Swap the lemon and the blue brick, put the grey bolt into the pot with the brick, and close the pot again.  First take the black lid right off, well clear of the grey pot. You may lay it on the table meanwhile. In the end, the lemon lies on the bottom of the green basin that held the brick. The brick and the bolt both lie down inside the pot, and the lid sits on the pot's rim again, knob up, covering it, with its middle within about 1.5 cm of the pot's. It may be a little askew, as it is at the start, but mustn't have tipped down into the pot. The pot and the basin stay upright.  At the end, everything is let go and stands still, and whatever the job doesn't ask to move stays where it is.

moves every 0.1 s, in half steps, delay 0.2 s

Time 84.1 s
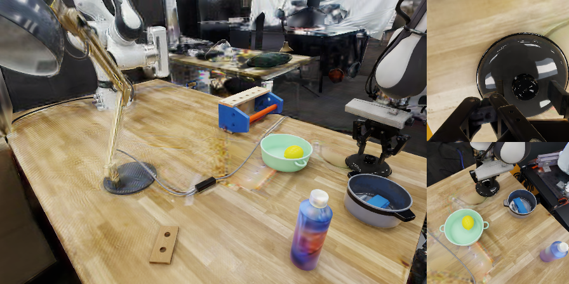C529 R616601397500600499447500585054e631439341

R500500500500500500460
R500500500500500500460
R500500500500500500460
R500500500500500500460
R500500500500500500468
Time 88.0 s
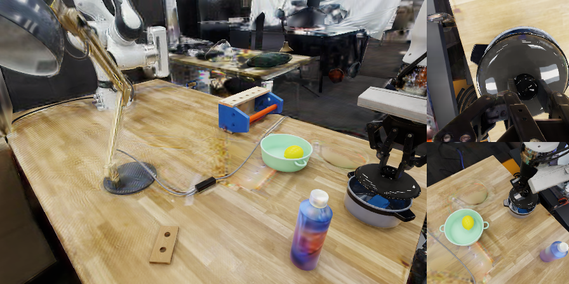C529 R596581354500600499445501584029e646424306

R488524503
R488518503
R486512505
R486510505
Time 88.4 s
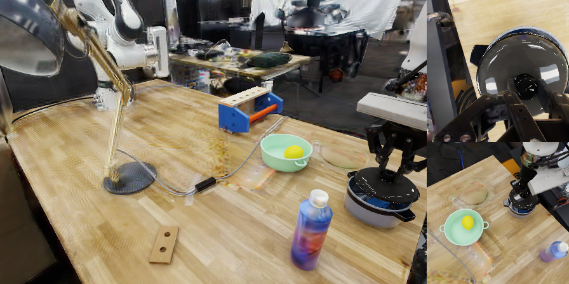C529 R596583354500600499445501584029e644425308

R486510505
R488508505
R489508505
R493504505
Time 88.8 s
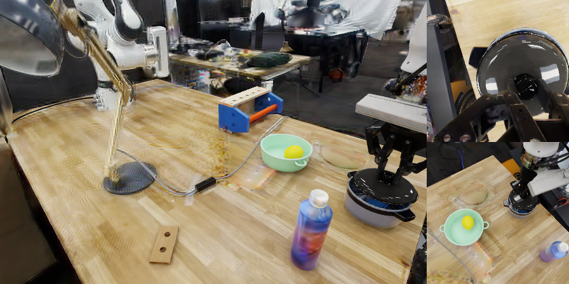C529 R595584354500600499446500584029e643425309

R497502506
hold
hold
hold
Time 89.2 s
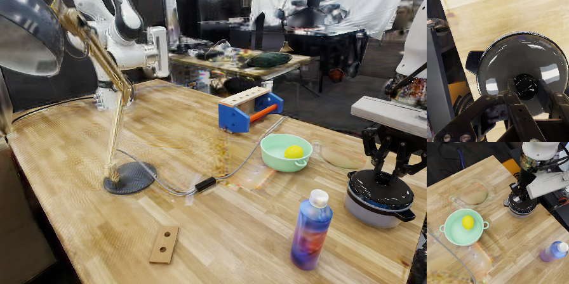C529 R594585354500600499447501585029e641425310

R504498500
R504498500
R504498500
R504498500
R504498500
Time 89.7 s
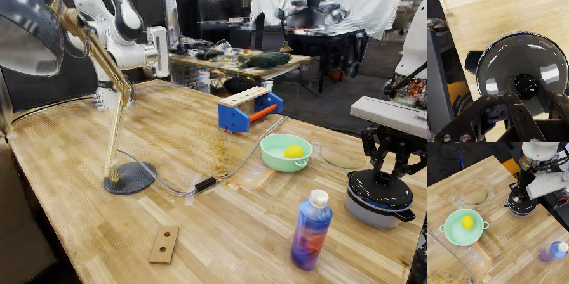C529 R594585354500600499447501585029e641425310

R504498500
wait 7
R498500500
R496504504
R496508504
R498510502
R498514502
R500516500
R500518500
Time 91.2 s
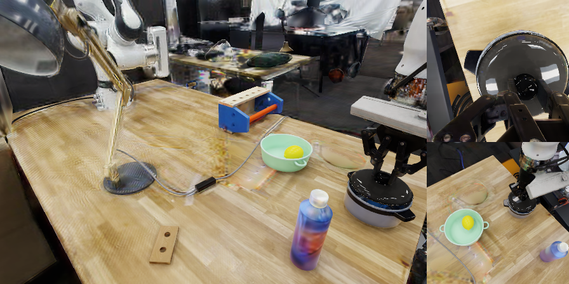C529 R594585355500600500447500585029e641426310

R500520500
R500518500
R498516502
R498514502
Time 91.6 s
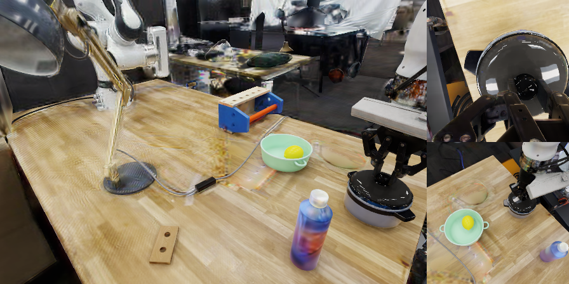C529 R595585354500600500447500585029e641426311

R498514502
R498512502
R498512502
R496508502
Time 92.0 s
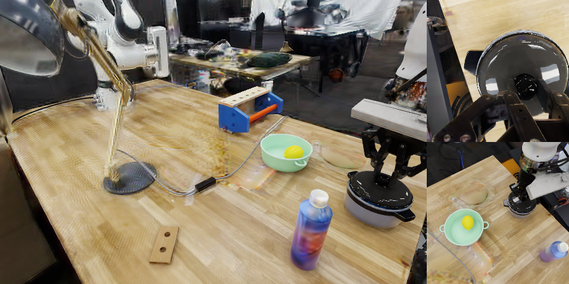C529 R595586354500600500447500585029e640426312

R496504502
R494500503
R496500504
R496500502
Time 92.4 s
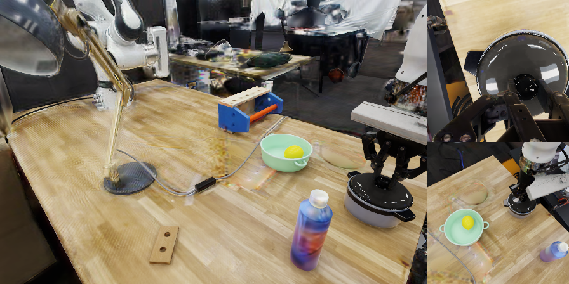C529 R595587354500600500447500585029e639426313

hold
hold
hold
hold
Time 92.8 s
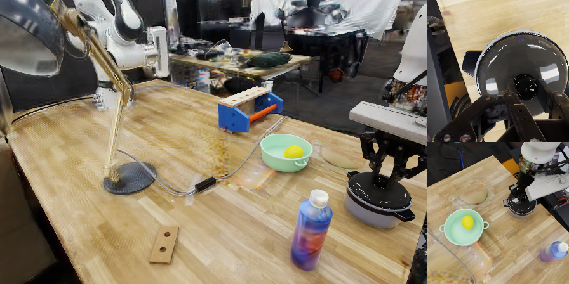C529 R594587355500600500447500585029e638426313

R500500498498498500525
R500500498498498500525
R500500498498498500525
R500500498500498500518
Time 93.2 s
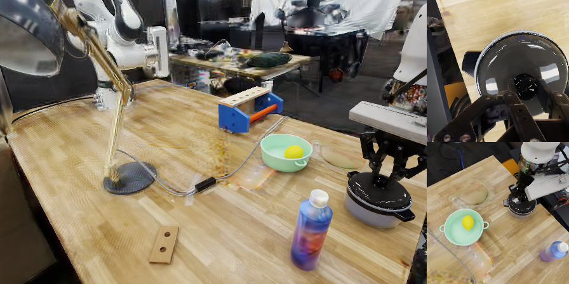C529 R594587355500600499447500585041e638426313

R500500496500500498508
hold
hold
hold
